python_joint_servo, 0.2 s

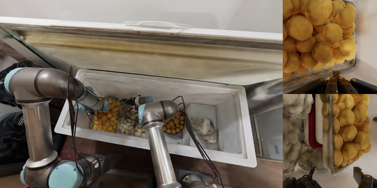R joints 110 8 67 -195 -35 31, 532 270 285, 0 87 -49, -8 49 87, 77. L joints 93 -33 119 -155 -79 -86, 369 496 357, -37 16 -92, -93 3 38, 1. Camera 182 -47 1456, 36 12 -92, 15 -99 -7
right.servo_j([1.912, 0.132, 1.168, -3.406, -0.609, 0.547])
right.gripper.move(0.077)
left.servo_j([1.622, -0.577, 2.085, -2.711, -1.387, -1.493])
left.gripper.move(0.001)

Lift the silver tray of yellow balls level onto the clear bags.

right.servo_j([1.933, 0.161, 1.110, -3.403, -0.619, 0.579])
right.gripper.move(0.078)
left.servo_j([1.628, -0.526, 2.084, -2.760, -1.384, -1.486])
left.gripper.move(0.000)
